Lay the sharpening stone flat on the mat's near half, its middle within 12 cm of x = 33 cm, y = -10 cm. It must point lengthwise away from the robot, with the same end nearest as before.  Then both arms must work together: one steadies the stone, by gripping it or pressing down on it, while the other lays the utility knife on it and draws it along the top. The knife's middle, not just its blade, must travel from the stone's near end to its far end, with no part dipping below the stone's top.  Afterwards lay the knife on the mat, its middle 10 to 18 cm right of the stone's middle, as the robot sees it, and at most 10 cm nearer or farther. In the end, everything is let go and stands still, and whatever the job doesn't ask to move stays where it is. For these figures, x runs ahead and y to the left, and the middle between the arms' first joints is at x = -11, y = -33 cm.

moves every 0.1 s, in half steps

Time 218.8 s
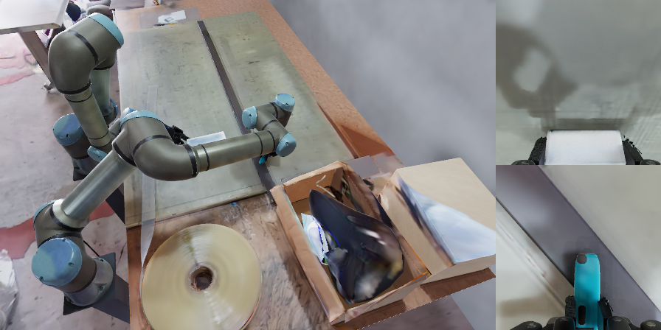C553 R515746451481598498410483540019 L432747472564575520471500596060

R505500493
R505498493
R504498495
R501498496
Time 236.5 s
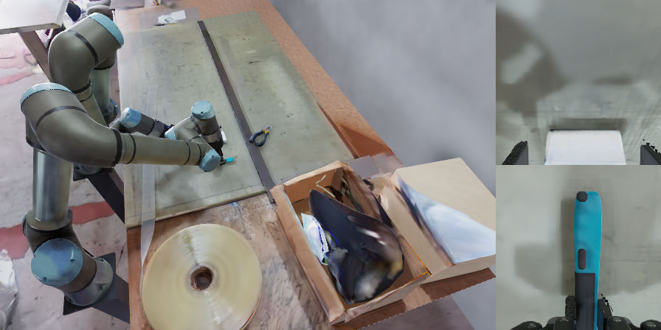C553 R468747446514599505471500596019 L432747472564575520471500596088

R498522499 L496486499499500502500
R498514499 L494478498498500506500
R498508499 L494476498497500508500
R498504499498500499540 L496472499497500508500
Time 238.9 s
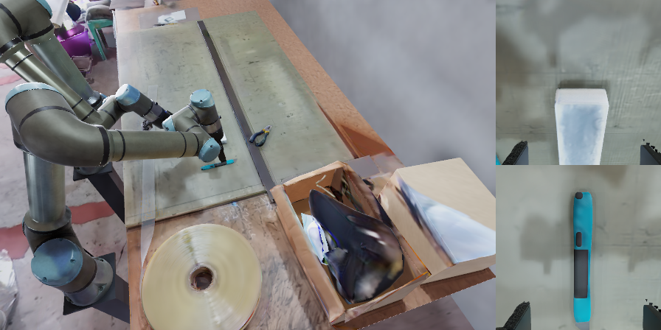C553 R469734446514599504471500596088 L428729471551585516471500596088

R500496500
R502498501
hold
hold
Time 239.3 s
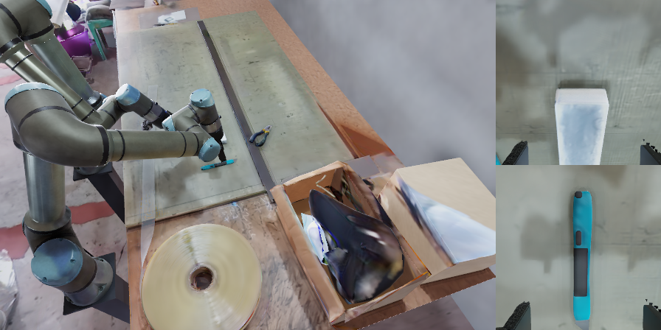C553 R469734447514599504471500596088 L428729471551585516471500596088

hold
hold
hold
hold
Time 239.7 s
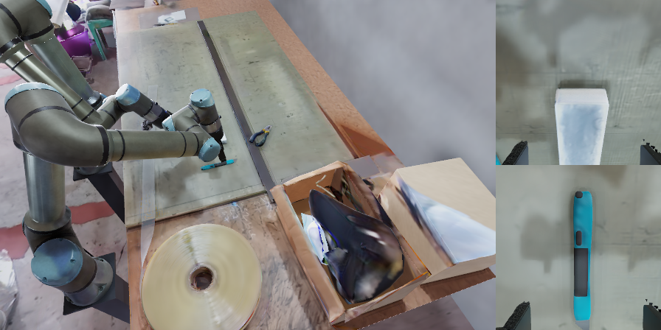C553 R469734446514599504471500596088 L428729471551585516471500596088

hold
hold
hold
hold
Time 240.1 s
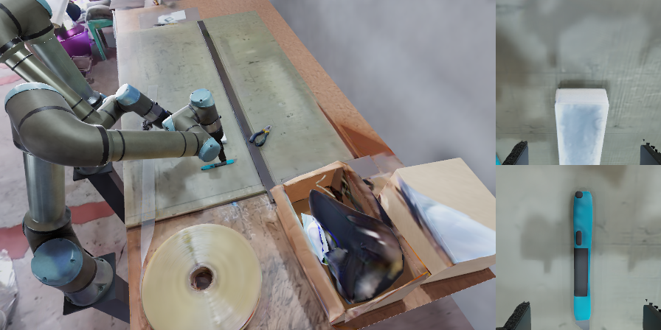C553 R469734446514599504471500596088 L428729471551585516471500596088

done
